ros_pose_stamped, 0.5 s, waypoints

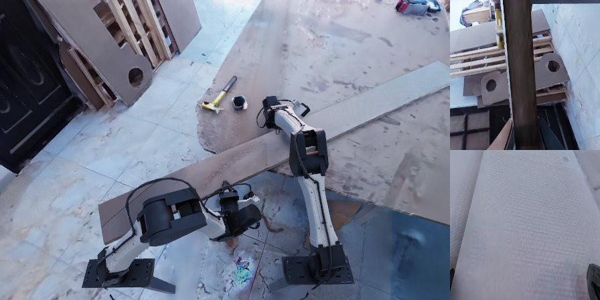R 559 -364 25, 26 -83 -50, -87 -42 24, 98. L 292 -28 10, 97 14 -19, -19 -2 -98, 16. Camera -97 -28 837, 55 0 -83, -1 -100 -1
right_pose: {position: {x: 0.5587, y: -0.3639, z: 0.0250}, orientation: {x: 0.763, y: -0.409, z: 0.358, w: 0.349}}
right_gripper: {position: 0.0982}
left_pose: {position: {x: 0.2921, y: -0.0285, z: 0.0103}, orientation: {x: -0.582, y: 0.505, z: -0.416, w: 0.483}}
left_gripper: {position: 0.0164}

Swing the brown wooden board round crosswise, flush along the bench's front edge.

right_pose: {position: {x: 0.5029, y: -0.3112, z: 0.0287}, orientation: {x: 0.780, y: -0.402, z: 0.313, w: 0.364}}
right_gripper: {position: 0.0978}
left_pose: {position: {x: 0.2709, y: 0.0605, z: 0.0213}, orientation: {x: -0.588, y: 0.472, z: -0.401, w: 0.520}}
left_gripper: {position: 0.0091}
